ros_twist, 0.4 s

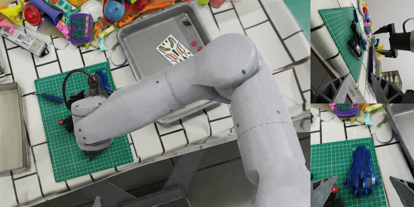R 399 43 72, 49 -9 -87, -18 -98 0, 78. L 127 120 65, 92 -32 -24, 14 -31 94, 32. Camera 95 -18 1105, 22 -7 -97, -29 -96 0

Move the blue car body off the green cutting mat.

right_twist: {linear: {x: 0.038, y: -0.002, z: -0.083}, angular: {x: 0.00, y: 0.00, z: 0.02}}
right_gripper: {position: 0.078}
left_twist: {linear: {x: 0.000, y: 0.000, z: 0.000}, angular: {x: 0.00, y: 0.00, z: 0.00}}
left_gripper: {position: 0.031}
